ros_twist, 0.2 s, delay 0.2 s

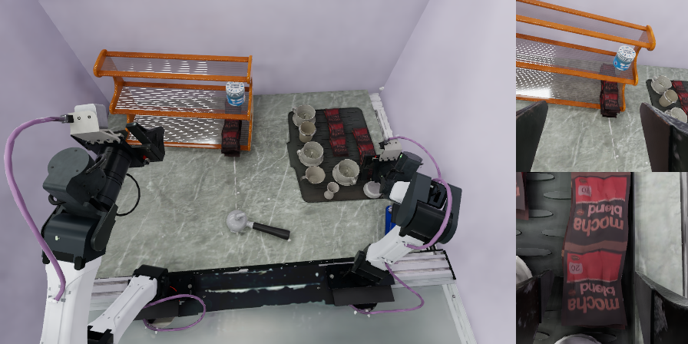R 368 -434 25, 84 2 -54, 2 -100 -1, 78. L 276 245 442, 99 -15 -8, -13 -96 24, 88. Camera -100 17 957, 45 -3 -89, -7 -100 0

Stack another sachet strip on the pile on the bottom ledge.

right_twist: {linear: {x: 0.003, y: -0.003, z: 0.019}, angular: {x: -0.01, y: 0.01, z: -0.03}}
right_gripper: {position: 0.039}
left_twist: {linear: {x: 0.000, y: 0.000, z: 0.000}, angular: {x: 0.00, y: 0.00, z: 0.00}}
left_gripper: {position: 0.088}
